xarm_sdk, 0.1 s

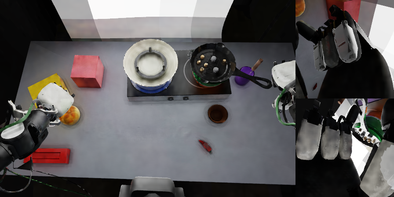R 415 -375 223, 9 34 -94, -99 10 -6, 43, tips 44 105 68, 46 36 74, 26 75 5, 39 74 -10, 51 73 -28. L 364 335 163, -9 21 -97, 93 -33 -16, 0, tips 21 -84 72, 19 -57 73, 18 -73 13, 35 -73 3, 51 -72 -7. Camera 150 -8 870, 36 4 -93, 2 -100 -4
right.set_servo_cartesian([415.2, -374.9, 222.8, -176.6, 20.5, -94.5])
right.set_gripper_position(375)
right.move_thumb(43.5, 105.2, 67.5)
right.move_index(46.4, 36.5, 74.4)
right.move_middle(25.7, 74.6, 4.9)
right.move_ring(39.1, 74.2, -9.8)
right.move_little(51.4, 73.0, -27.9)
left.set_servo_cartesian([364.3, 335.0, 163.3, -170.8, -9.6, 69.0])
left.set_gripper_position(0)
left.move_thumb(20.9, -83.7, 71.9)
left.move_index(19.5, -56.9, 72.9)
left.move_middle(17.5, -73.0, 13.2)
left.move_ring(34.6, -72.6, 2.8)
left.move_little(51.3, -71.7, -7.1)

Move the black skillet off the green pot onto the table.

right.set_servo_cartesian([442.8, -375.8, 227.9, -177.0, 16.4, -100.2])
right.set_gripper_position(345)
right.move_thumb(43.5, 105.6, 67.6)
right.move_index(46.4, 36.1, 74.5)
left.set_servo_cartesian([364.8, 343.0, 151.0, -169.9, -16.9, 70.8])
left.move_thumb(20.9, -83.6, 71.8)
